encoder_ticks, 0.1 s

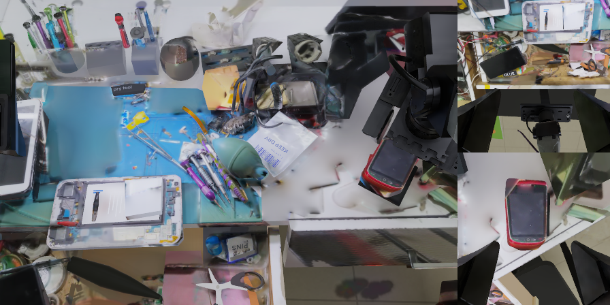R joints 1 96 73 -39 16 30, 384 -252 125, 45 -27 -85, -54 -84 -2, 87. L joints 11 85 110 -88 4 9, 268 273 323, 47 1 -88, 0 -100 -1, 87. Camera -5 -1 721, 54 3 -84, 0 -100 -3
2065,3143,2879,1603,2230,2391,87,2172,3010,3299,1047,2099,2155,87

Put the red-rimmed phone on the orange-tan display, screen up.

2096,3064,2788,1643,2289,2400,87,2172,3010,3299,1047,2099,2155,87
